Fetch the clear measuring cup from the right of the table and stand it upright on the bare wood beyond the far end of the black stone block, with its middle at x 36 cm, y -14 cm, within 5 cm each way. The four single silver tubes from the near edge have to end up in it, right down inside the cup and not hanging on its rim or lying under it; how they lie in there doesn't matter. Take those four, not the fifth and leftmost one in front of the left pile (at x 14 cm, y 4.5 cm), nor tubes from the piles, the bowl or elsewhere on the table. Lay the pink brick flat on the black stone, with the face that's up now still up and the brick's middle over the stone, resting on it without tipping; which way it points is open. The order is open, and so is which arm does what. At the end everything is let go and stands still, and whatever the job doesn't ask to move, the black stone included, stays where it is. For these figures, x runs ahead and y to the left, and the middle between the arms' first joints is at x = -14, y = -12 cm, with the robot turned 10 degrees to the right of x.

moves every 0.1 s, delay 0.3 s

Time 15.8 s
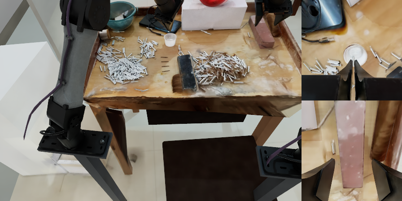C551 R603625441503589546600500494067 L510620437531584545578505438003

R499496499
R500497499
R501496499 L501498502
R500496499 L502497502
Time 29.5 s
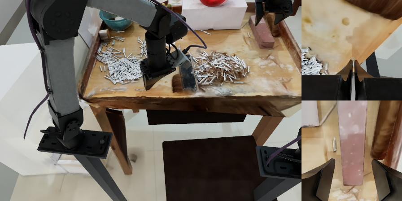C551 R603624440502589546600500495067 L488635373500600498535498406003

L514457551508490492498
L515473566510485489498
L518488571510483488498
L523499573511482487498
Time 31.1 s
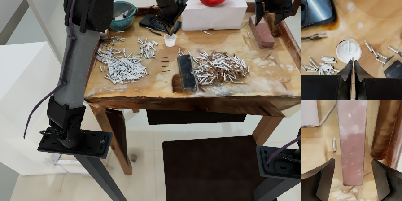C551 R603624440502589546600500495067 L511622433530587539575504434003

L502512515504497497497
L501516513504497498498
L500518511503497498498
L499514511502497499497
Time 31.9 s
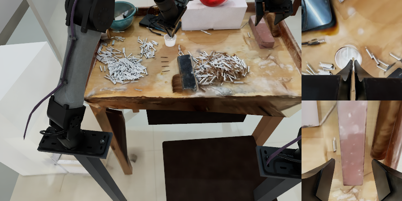C551 R603624440502589546600500495067 L512627435531586541576504435003

L499501511503497498498
L499502510502497499497
L498503506
L499503502
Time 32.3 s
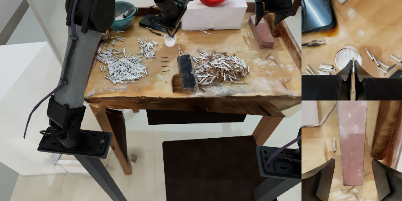C551 R603624440502589546600500495067 L513626436532585543576504435003

hold
L501497501
L501497500
L501497500
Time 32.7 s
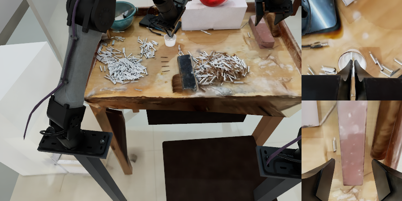C551 R603624440502589546600500495067 L512628437531585544577505437003

L501497500
L501497500
L501498500
L501498500
L501498500
L501498500
L501497500
L501497500
L501498500
L501498500
L501498500
L501498500
L501498500501500499520
L501498500501500499520
L501498500500500500517
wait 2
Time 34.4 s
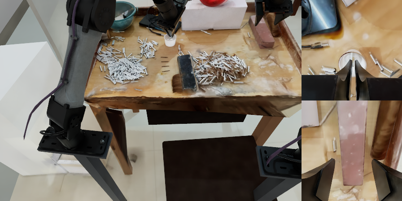C551 R603624440502589546600500495067 L512628438531584544578505437020

hold
hold
L500489499
L499478499
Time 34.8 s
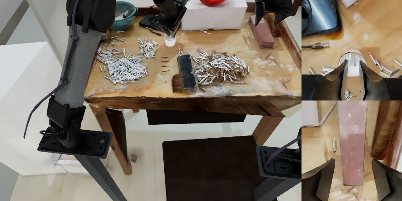C551 R603624440502589546600500495067 L512627438531584544578505437021

L494471489499507503500
L487470477496514508500
L475480452494525514500
L468482436493533517500
L463489422492539518500
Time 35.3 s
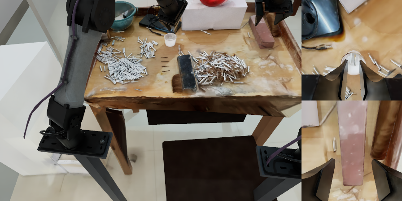C551 R603624440502589546600500495067 L512623439531584545577505436021

L464498415490543519500
L464507413488544520500
L462511414487545521500
L460511414487544521500
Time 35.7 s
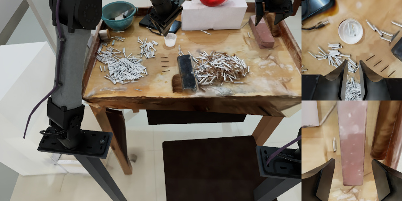C551 R603624440502589546600500495067 L503617424527590534557514419021

L459509415487544520500
L457508414487544521500
L455509416488543521500
L459519431490534518500
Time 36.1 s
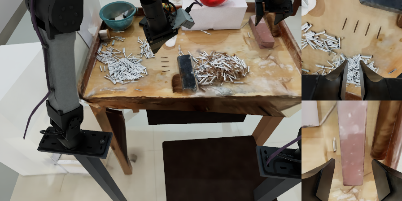C551 R603624440502589546600500495067 L494620401518597517518514403021

L463528446492525515500
L471529468494515511500
L481526482496509507500
L490515492498505503500
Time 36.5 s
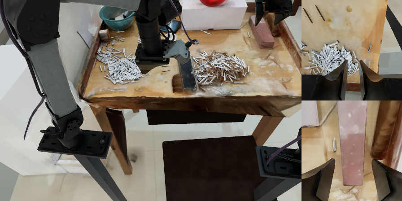C551 R603624440502589546600500495067 L485624377505600503477504403021

L493510494499504502500
L491508492498504503500
L489508490497504504500
L488507489497504504500
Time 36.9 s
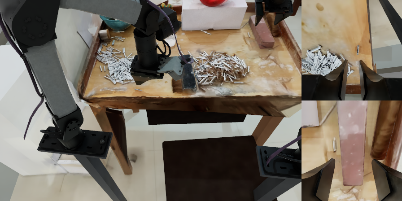C551 R603624440502589546600500495067 L483629375503600502473503404021

L488507489496503505500
L490505491497503504500
L494501494498502502500
L494501495498501502500
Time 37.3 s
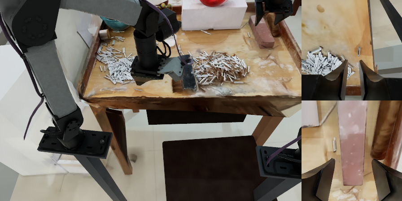C551 R603624440502589546600500495067 L482630374502600501472502404021

L496500496
L497499497
L497498497
L497498498
